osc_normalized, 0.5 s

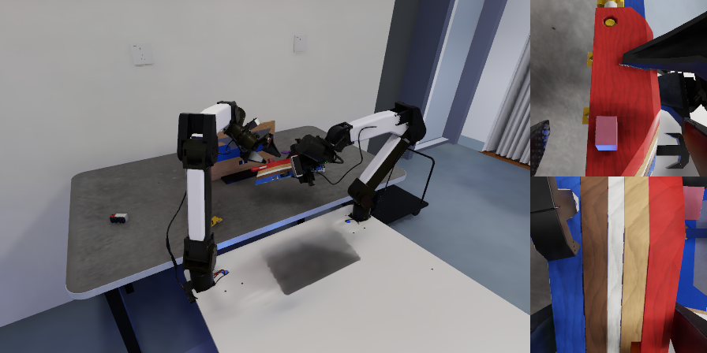R 191 -119 170, 80 16 -58, 59 -4 81, 62. L 225 -50 208, -33 -68 -66, -79 -18 58, 86. Camera -577 430 666, 75 -43 -49, -50 -87 0

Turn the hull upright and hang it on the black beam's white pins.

[0.000, 0.001, 0.002, 0.000, 0.000, 0.000, 0.52, 0.304, 0.194, 0.050, -0.177, -0.305, 0.230, -1.00]
